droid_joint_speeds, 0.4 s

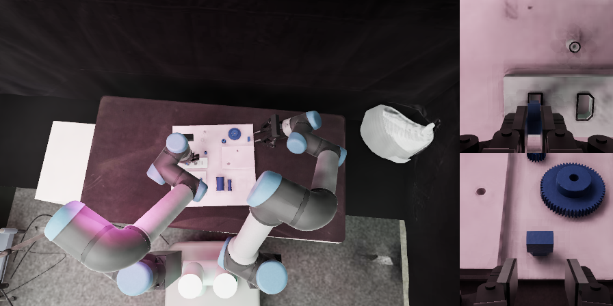R joints -208 -59 101 -106 -52 -128, 587 -235 53, -2 71 -70, 100 2 0, 31. L joints -214 -75 121 -135 -90 -35, 474 92 52, -1 0 -100, 2 -100 0, 8. Camera 140 -86 1445, 26 -1 -97, -1 -100 1

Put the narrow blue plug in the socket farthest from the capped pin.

[0.00, 0.00, 0.00, 0.00, 0.00, 0.00, 0.64, 0.00, 0.02, 0.01, -0.03, 0.00, 0.00, 1.00]
